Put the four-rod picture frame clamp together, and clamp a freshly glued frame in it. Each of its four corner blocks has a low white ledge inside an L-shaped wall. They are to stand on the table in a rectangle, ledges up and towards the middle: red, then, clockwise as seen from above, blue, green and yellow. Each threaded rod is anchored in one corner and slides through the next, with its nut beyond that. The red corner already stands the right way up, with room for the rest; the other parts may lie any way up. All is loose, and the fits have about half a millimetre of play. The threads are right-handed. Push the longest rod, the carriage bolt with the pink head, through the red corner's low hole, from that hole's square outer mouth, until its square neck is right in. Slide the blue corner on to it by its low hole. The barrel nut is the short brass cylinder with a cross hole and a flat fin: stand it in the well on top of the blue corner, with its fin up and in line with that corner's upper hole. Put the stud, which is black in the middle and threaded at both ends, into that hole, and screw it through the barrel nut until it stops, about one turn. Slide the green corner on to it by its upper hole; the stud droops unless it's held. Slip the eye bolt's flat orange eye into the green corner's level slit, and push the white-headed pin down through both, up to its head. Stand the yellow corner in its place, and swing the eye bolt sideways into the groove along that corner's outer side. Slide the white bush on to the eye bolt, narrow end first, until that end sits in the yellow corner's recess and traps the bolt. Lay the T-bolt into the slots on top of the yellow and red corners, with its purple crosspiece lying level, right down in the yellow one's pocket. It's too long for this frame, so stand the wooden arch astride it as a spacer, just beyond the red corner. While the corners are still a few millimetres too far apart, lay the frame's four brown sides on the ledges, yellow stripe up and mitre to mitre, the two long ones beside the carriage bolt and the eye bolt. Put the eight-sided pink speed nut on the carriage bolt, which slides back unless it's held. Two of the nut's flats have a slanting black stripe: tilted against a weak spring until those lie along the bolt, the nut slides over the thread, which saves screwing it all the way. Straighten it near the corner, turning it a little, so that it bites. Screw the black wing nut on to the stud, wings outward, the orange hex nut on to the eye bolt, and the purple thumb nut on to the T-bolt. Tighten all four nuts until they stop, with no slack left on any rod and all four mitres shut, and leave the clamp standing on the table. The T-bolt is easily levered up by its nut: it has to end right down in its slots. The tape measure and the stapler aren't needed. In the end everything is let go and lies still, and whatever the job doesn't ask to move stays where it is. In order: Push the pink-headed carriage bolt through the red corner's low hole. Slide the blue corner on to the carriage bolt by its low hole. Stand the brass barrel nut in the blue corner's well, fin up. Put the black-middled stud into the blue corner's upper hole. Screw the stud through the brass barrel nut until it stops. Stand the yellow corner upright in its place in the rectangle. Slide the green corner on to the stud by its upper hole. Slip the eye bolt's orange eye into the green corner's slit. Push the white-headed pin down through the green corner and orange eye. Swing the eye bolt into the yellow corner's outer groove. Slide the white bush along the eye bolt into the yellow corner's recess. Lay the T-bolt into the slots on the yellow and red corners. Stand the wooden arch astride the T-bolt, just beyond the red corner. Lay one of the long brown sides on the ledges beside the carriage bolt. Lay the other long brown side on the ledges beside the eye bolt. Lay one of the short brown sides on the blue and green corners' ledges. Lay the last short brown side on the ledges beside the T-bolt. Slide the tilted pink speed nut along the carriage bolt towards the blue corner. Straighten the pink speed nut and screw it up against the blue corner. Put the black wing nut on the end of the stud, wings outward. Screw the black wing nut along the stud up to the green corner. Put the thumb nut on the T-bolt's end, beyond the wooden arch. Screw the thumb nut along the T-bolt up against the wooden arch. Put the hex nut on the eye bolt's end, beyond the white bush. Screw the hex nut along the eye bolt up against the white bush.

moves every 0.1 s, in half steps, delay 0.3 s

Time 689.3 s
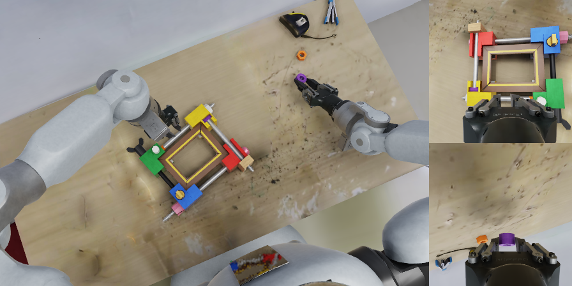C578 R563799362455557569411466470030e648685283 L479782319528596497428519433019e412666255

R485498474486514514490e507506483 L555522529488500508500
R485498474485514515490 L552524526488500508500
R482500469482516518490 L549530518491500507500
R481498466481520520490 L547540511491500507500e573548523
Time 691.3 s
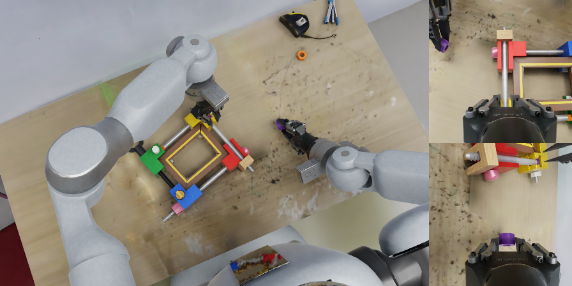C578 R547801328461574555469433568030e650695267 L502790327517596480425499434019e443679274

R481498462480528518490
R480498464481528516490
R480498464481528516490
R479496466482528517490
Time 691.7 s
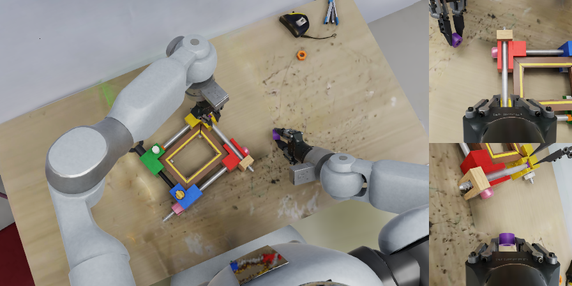C578 R544801321463577552492442581030e649700259 L502790327517596480425499434019e443679274

R480498464482528517490
R480498464481528516490e476538410
R480498464481528514490e456550361
R485498463479532513490e373578271
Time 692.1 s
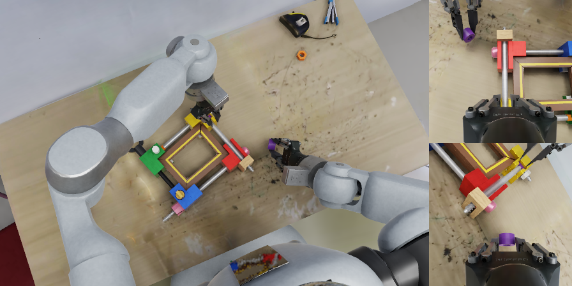C578 R540801313464580548516454587030e646707247 L502790327517596480425499434019e443679274

R487500462477538514490e355554300
R487496469480538518490
R483498467482534517490e387508395
R485498468484530513490
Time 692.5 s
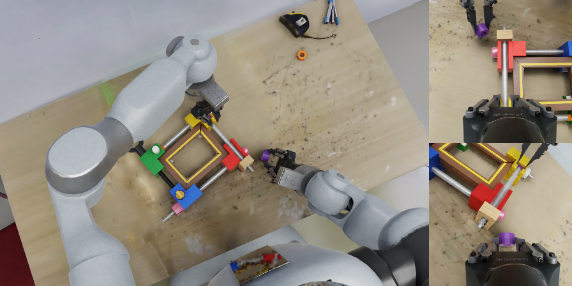C578 R536801306465583544537469588030e629719215 L502790327517596480425499434019e443679274

R489498480488518508490
R491498485491516507490
R492498484490520509490
R488498478490520509490
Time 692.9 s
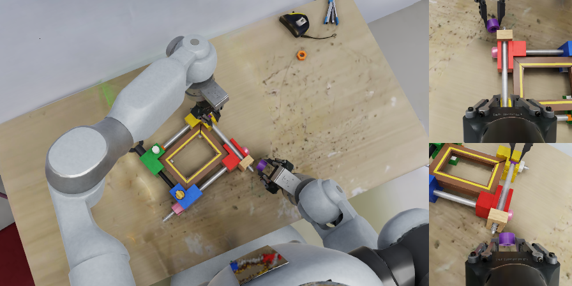C578 R533801299466585541558484580030e606721192 L502790327517596480425499434019e443679274

R495498487497510507490
R497498492
hold
R499496502
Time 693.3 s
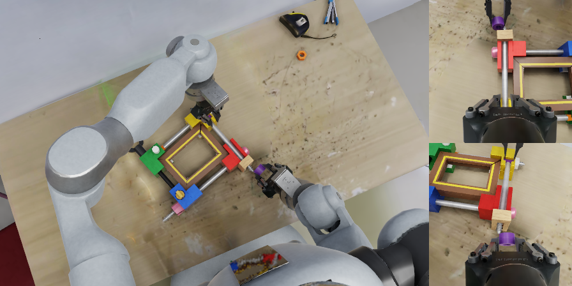C578 R532802296466585540568492573030e597720185 L502790327517596480425499434019e443679274

R499496502
R499496502
R499498502
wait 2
R501500498497500512490
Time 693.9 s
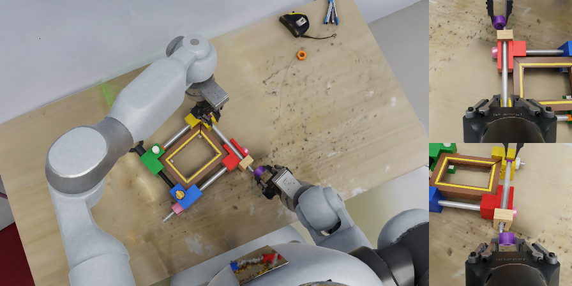C578 R532801295465585540568493573030e598719185 L502790327517596480425499434019e443679274

R502502496495500524490
R510506496494500526490e549490512
R513508495494500526490e562490517
R515510495497498512490
R511512494
R500504496
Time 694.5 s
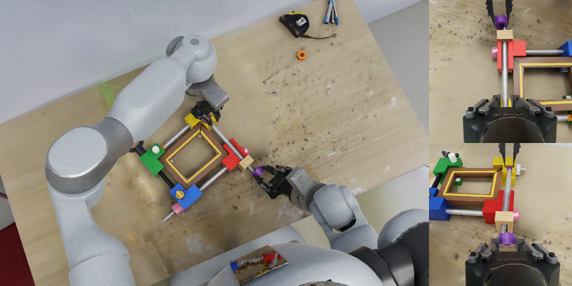C578 R530800295450578538568508573030e602718185 L502790327517596480425499434019e443679274

R499502497
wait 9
R504504502493500506490
R506506502488500514490
R511506509492502510490e541504532
R508506507489502511490e553504539
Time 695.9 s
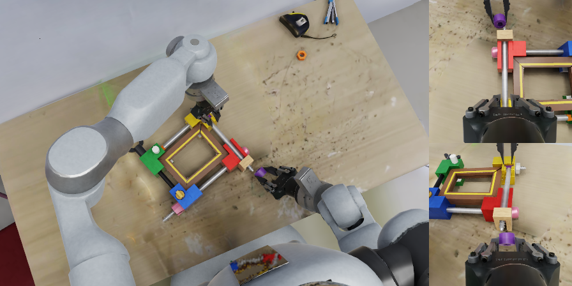C578 R532801294448577537567511573030e606717187 L502790327517596480425499434019e443679274

R501506498484498517490
R501504503483500519490
R500500504484502517490e533506535
R500498504492500510490e530500527
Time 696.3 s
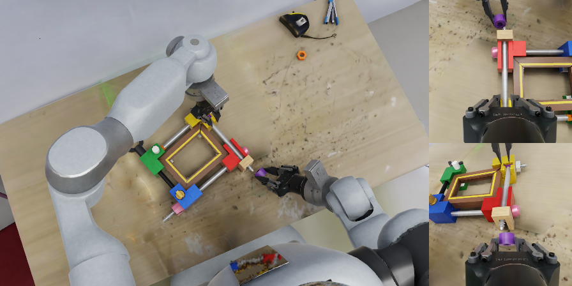C578 R532802294440575530566525571030e612718192 L502790327517596480425499434019e443679274

R506504502
hold
hold
hold
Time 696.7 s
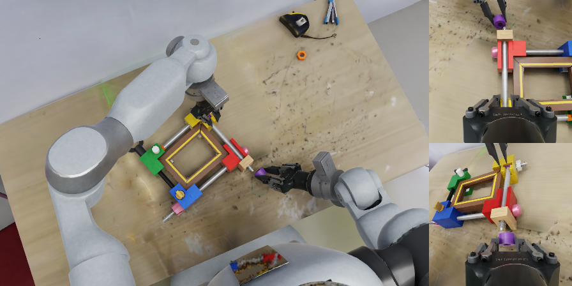C578 R532802294432570522562539568030e618719199 L502790327517596480425499434019e443679274

Re523492512
Re547484528
Re557478534
R500504494e558476539
R500504494e555476540
